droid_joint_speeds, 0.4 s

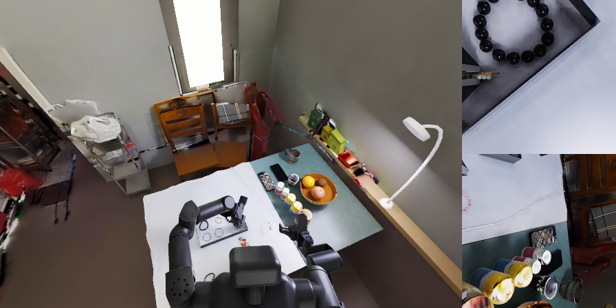R joints 20 -13 -18 -158 -32 79 -2, 366 -246 209, 81 15 -57, 17 -99 -3, 107. L joints -76 16 -104 -68 140 48 54, 423 29 25, 0 0 -100, -35 -94 0, 8. Camera -74 52 1316, 64 1 -77, -2 -100 -2

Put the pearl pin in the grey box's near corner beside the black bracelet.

[0.00, 0.00, 0.00, 0.00, 0.00, 0.00, 0.00, 0.00, 0.00, 0.01, 0.00, -0.01, -0.01, 0.00, -0.01, 0.82]
